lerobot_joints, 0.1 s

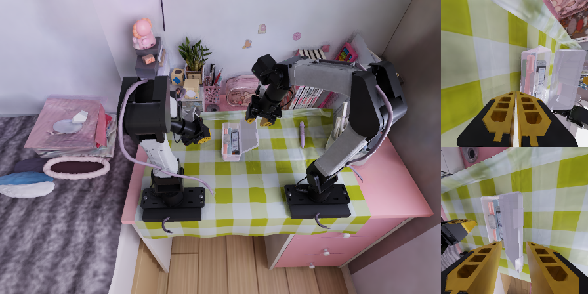R joints 32 81 59 -53 -9 38, 233 -52 125, 14 27 -95, -7 -96 -28, 35. L joints 1 81 28 -20 43 -11, 235 121 46, 23 -68 -70, 0 -72 70, 0. Camera -382 90 743, 63 -2 -77, -3 -100 0
{"right_j1.pos": 32.2, "right_j2.pos": 80.9, "right_j3.pos": 58.9, "right_j4.pos": -52.6, "right_j5.pos": -8.6, "right_j6.pos": 38.4, "right_grip.pos": 38, "left_j1.pos": 0.9, "left_j2.pos": 81.5, "left_j3.pos": 28.2, "left_j4.pos": -19.8, "left_j5.pos": 43.3, "left_j6.pos": -11.0, "left_grip.pos": 0}

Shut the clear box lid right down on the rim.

{"right_j1.pos": 29.6, "right_j2.pos": 77.4, "right_j3.pos": 53.5, "right_j4.pos": -48.7, "right_j5.pos": -12.8, "right_j6.pos": 35.9, "right_grip.pos": 37, "left_j1.pos": -0.3, "left_j2.pos": 81.5, "left_j3.pos": 28.2, "left_j4.pos": -19.5, "left_j5.pos": 44.2, "left_j6.pos": -11.5, "left_grip.pos": 0}
